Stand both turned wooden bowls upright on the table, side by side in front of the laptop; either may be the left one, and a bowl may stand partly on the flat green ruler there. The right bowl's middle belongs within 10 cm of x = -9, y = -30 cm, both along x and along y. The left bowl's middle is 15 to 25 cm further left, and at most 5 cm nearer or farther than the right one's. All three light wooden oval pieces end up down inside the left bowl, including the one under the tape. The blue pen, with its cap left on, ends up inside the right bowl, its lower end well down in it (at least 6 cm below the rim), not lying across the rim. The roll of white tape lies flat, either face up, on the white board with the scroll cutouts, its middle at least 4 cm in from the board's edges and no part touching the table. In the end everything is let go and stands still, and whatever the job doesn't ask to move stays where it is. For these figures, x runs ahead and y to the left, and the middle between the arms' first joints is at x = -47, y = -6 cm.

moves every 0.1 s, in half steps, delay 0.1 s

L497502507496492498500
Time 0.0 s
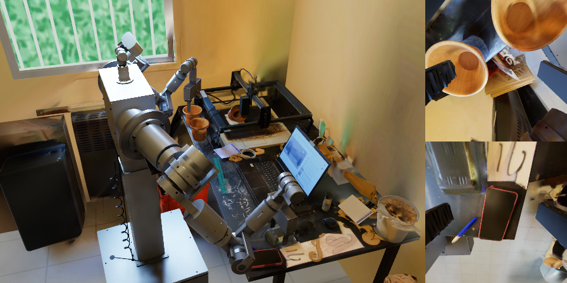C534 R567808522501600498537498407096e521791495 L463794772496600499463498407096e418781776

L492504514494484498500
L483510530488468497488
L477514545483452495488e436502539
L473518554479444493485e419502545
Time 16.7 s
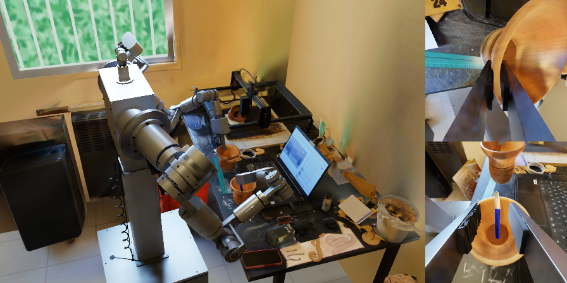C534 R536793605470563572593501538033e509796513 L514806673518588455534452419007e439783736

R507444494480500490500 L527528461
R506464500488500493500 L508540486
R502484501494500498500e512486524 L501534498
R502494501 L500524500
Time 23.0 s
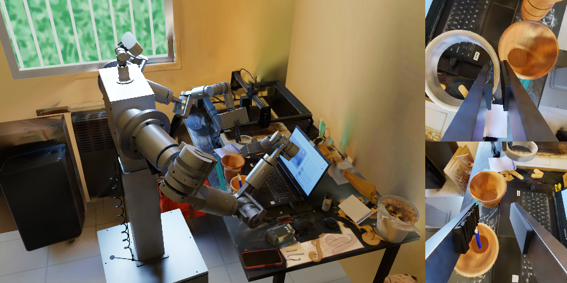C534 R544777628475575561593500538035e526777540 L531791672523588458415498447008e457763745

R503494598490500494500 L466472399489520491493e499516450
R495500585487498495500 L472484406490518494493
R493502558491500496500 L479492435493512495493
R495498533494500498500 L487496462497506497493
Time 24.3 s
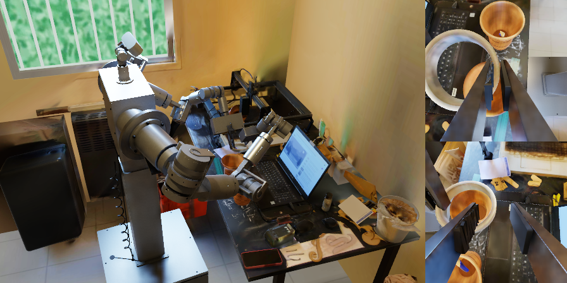C534 R544779653478582553593500538035e525764559 L523785648522582447407500462008e457765734

R486540524
R490524513
R497512507500500500465
R499504502500500500465e489502506
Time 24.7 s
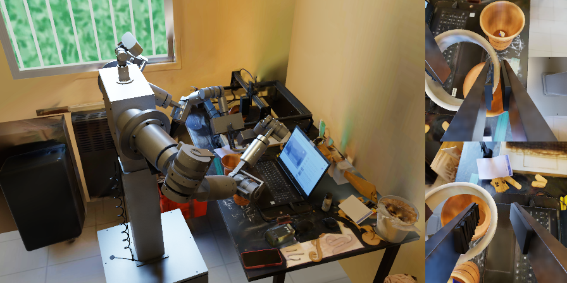C534 R541786658478582553593500538023e522766559 L523785648522582447407500462008e457765734

R500500500500500500490e491500507
R499500502500500500493
R500500500500500500493
R500500500500500500493
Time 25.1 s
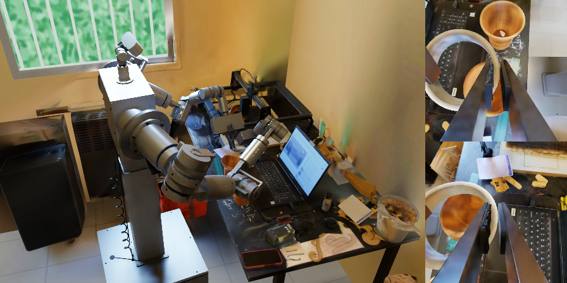C534 R541787658478582553592500538008e521766560 L523785648522582447408500462008e457765734

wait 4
L500500500500500500523
L500500500500500500523
L502500501500500500508
hold
hold
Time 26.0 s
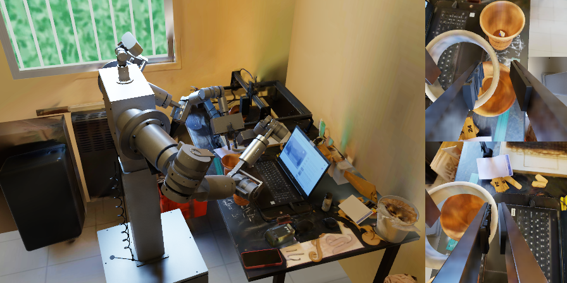C534 R541787658478582553592500538008e521766560 L523785648522582447407500462030e457765735

hold
L497488507
L494476515
L496468531
L497462544500496500500
R505498487 L512486550498474499500
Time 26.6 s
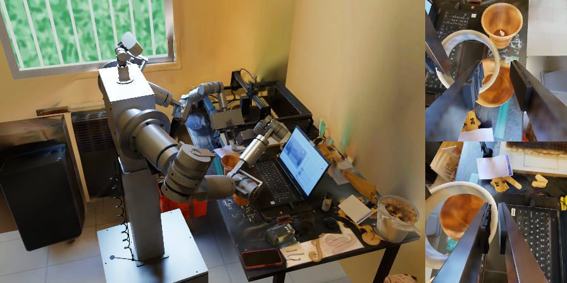C534 R541787658478582553592500538008e521766560 L522780653522582447408500462030e457765737

R511496472 L527516550499456497500
R526494442 L534542559499446497500
R539492415 L542556567499438497500
R556496400503514499493 L545562570499436497507
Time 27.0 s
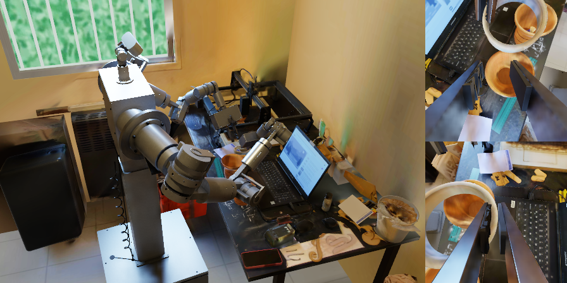C534 R545785648478582553592500538008e523769555 L529784666541581458427501431030e451770741

R569498396505526498493e500550433 L543560570499438497507
R574504394508532497493e495550429 L543562570499438497500
R575506397510536497493 L544562568499436497500
R576508393507536499493 L544564568499436497505
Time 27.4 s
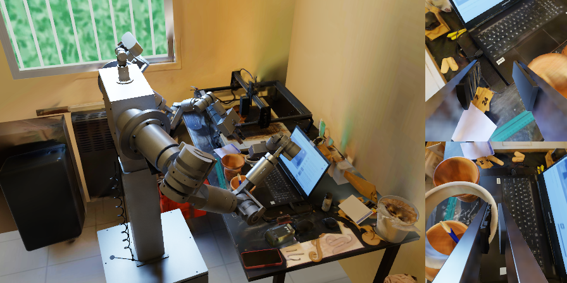C534 R560785626491579560598497519008e524778540 L540797682559579483470502405037e443779738

R576508395507536499493 L541564562497438497505
R579508398508536497493 L544574566499442497500e490512455
R579512398508534497493 L546582567498446499500
R581518397509536499493 L541580562498452499500
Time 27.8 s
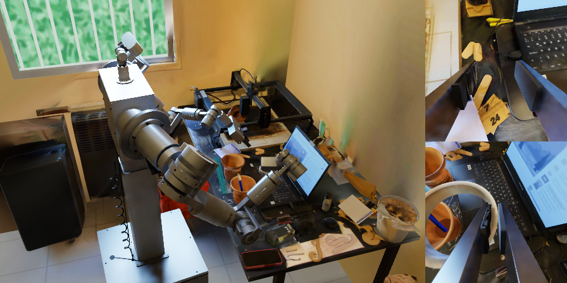C534 R577786604510575565599495491008e523786524 L550812697562577511517501401041e440782730

R581522397509536499493 L538574555501458498500
R582526400507534499493 L526550537501472498500
R583530402505532498493 L515528521500484500500
R581536408505528498493 L507514509500492500500
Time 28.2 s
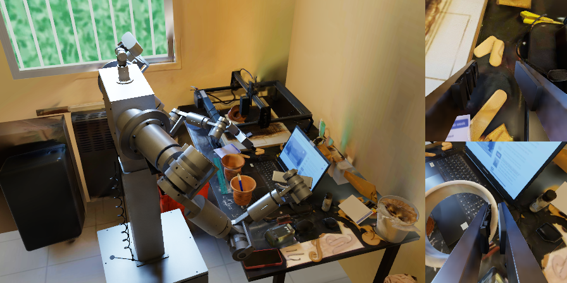C534 R595790582528571565593495465008e520791510 L557825707558577527542500409041e442780724

R580540410507526499493
R581544412505526498493
R585550414504526500493
R584552416506526500493
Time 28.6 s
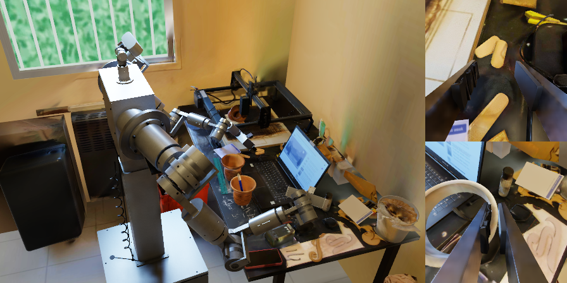C534 R614799563543567561584496446008e517793500 L558826708558577528544500410041e443780723

R584552416507526499493
R581552419505524498493
R584552418504526500493
R576546425504524500493
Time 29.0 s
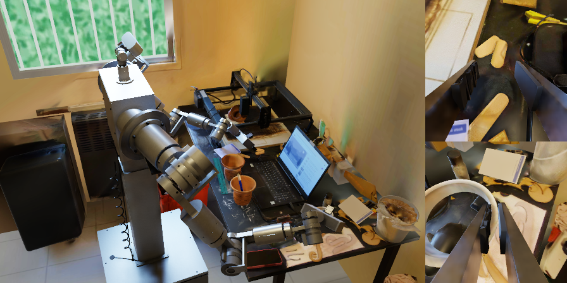C534 R633810545555564554571498430008e517793496 L558826708558577528544500410041e443780723

R569540433505520498493
R549530453503514499493
R528516473502508501493
R512506487
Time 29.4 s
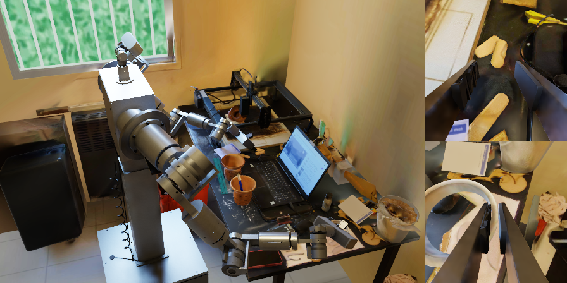C534 R646818533562562548561500421008e520791495 L557826708558577528544500410041e443780723

R503502497
hold
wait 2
R499510497 L506506502497506507500
R496522494 L511512505495510513500
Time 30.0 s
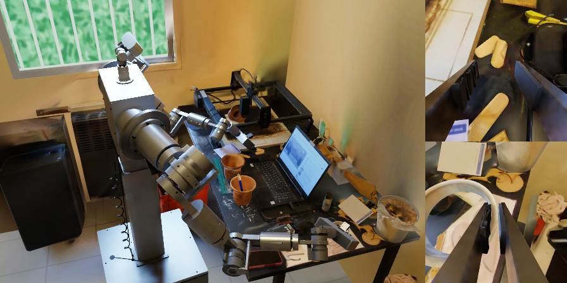C534 R647819532563562548561500420008e520791495 L558827708557577527543500410041e444779723

R492544492 L523522512491520522487
R493558491 L531534513487530531487
R494548493 L531534515492516518495
R495532496 L526528511
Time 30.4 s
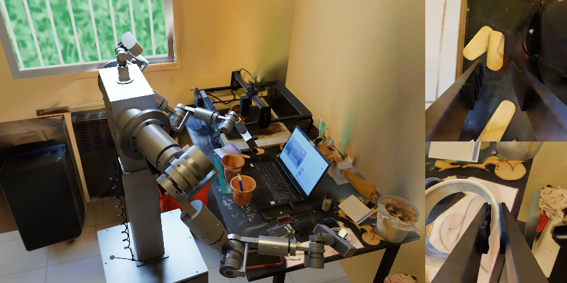C534 R646828530563561548561500420008e518792494 L562833709546588514529500404029e451773725

R496522498 L511522505
R498516499 L506510502
R500508500500500500523 L504504502
R500502500500500500523
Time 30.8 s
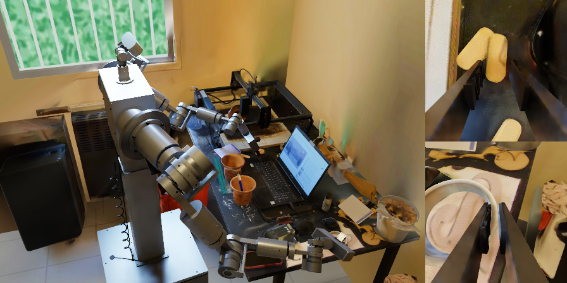C534 R645832530563562548561500420015e517793494 L565837711545588513529500404028e453770723

R500500500500500500507
hold
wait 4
R495486496
R489472491
